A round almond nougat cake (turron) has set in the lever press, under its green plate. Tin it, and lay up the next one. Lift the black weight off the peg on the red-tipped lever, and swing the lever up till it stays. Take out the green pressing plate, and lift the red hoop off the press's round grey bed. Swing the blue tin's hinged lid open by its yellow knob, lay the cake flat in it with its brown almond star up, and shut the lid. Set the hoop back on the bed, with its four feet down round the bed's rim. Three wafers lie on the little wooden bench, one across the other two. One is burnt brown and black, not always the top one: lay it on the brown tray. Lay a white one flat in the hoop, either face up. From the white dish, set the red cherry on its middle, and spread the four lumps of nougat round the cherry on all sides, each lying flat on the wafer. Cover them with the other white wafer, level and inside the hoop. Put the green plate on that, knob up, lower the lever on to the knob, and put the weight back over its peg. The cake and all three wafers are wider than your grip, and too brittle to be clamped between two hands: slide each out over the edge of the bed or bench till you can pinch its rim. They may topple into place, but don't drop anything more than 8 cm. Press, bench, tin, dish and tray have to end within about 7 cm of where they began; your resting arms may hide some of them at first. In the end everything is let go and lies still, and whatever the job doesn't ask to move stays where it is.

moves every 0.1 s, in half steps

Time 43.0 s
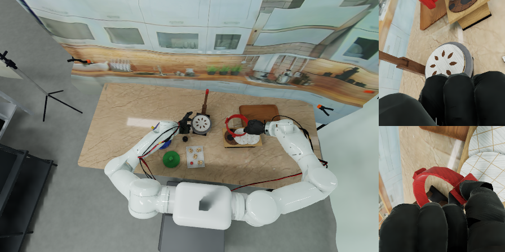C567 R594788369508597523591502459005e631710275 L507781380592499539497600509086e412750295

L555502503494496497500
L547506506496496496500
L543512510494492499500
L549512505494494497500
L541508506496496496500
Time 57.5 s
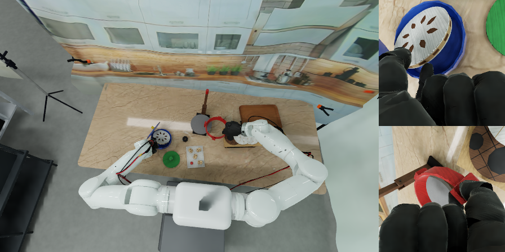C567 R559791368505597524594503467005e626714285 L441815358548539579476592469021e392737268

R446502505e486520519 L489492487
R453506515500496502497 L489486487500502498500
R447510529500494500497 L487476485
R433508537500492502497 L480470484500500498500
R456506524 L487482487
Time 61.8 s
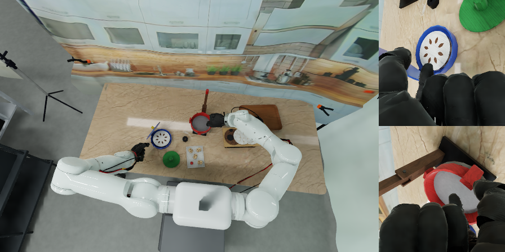C567 R539797384503598518593504464028e610722304 L434797346582517554472595512021e389687279

R506478497482530502500 L478472496519528506500
R508484497480530504505 L481472508521528506500
R508484495480530506500 L483472514520528504500
R512488497480532506505 L484476524520528504500
R514490497480532506500 L487480527519528506500
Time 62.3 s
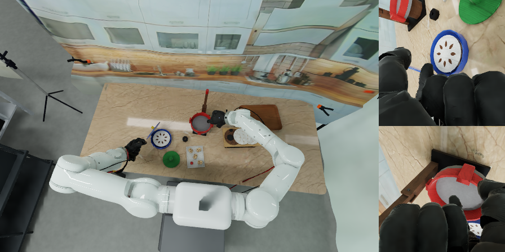C567 R541794383501600498579498438035e612723302 L431790348594513532476590536021e390684280

R514492497482532506505 L491482535520528504505
R514492497483532508500 L493484535520530504505
R514492495483532510505 L494488537520528504500
R516494496483532510500 L496490539522528502500
R516494496483532510505 L498492538522528502500
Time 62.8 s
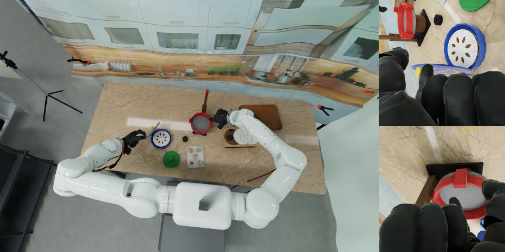C567 R544792381491598482557491419042e614723299 L431786356599513505487580558025e387695277

R516494496485532510500 L496492541522526502500
R516494496485532511500e510516481 L498492542520526500500
R516496494483532512500e510518481 L496492543522524498500
R516496494483534514506 L499480556527518491500
R516496496485532513506 L508480558526524495500
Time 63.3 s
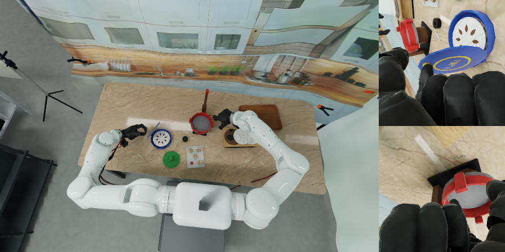C567 R548792380474593473533482407048e616726295 L431786363596517479503569572025e388727269

R516496496487532513505 L511484555524526498500
R516496494485532515500 L513488553524526500500
R516496494485532515505 L515494549524528500500
R516496496487530513500 L517496547522528498500
R508496497493518509500 L513494535514516497500
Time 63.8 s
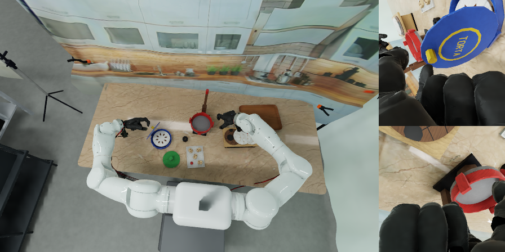C567 R551791379455585472509473404055e619727291 L433786372588524459522555581025e398741284

R506498497496510504500 L515498529512512499500
R504498500498508504500 L512508519512516501500
R504498500498506504500 L516506519512516499500
R502496500 L512502517508510499500
R502496502498504502500 L509504511506506499500
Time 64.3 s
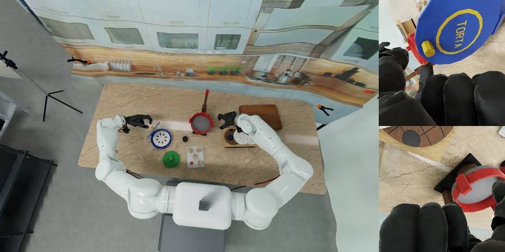C567 R552791378452583472505471404055e620727290 L436788376583529452531548582025e405743294

R504496502498506502500 L511508505504506500500
R504498502498506502500 L512510503504506500500
R504498500498506504500 L512510503504506500500
L508506503
L506502503
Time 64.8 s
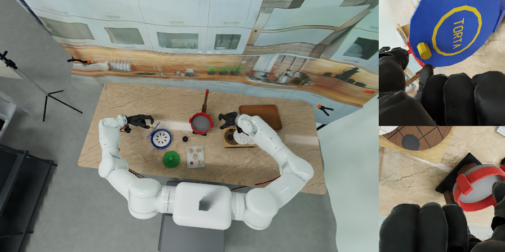C567 R553791378449582473502470405055e620728289 L437790376581530449535545582025e407744297

R500496502 L504500502
R500496502
hold
hold
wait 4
R506498497494510505505 L508512495502502502500
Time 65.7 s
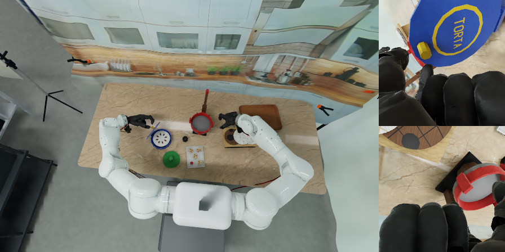C567 R553791378449582473502470405055e620728289 L438790376581530449535545582025e407744297

R514496495489518509505 L517524490
R518496494485524513505 L517526486
R516496494483530516500 L513522487
R516498494483532516500 L507512493500500500480
R514498495483530516500 L504504496500500500480
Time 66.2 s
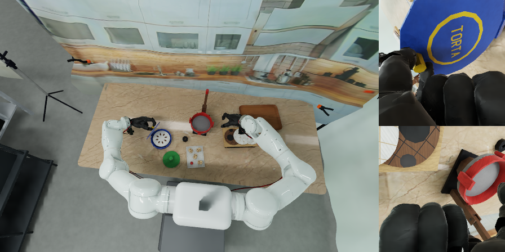C567 R556789377433571478484457411061e622728286 L441794374580531449535545582015e407746295

R514498495483530516505 L500500498500502500495
R514498495485532515500
R514498495485532515500 L507504493505500508500
R513498493485530515500 L517506488510500515500
R514498495487532515500 L526510475514502525490
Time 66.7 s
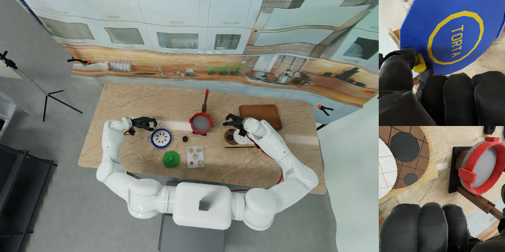C567 R560788376417555492467440427065e624730281 L444795373577540451531543585013e404745290

R514498495488532517500 L531514471519502530490e463496433
R513498493488532517506 L533518467519502530490e470494435
R515498492489532515506 L533518467519502530490
R513500493489532515506 L533522469519502530490
R513500493490532517500 L531524471519502530490
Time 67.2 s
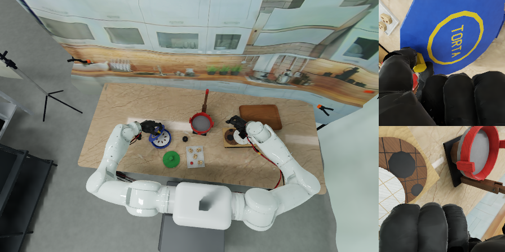C567 R563787375410542514458427446072e626732275 L452801368562569461520534592013e397743277

R511500493490532517500 L530528473519502530490
R513500491490532517500e499522470 L530530473519502530490
R511498491492532517500 L528532475519502530490
R511500493492534517500 L528534475519502530490
R509500491492534519506 L526536479519502528490
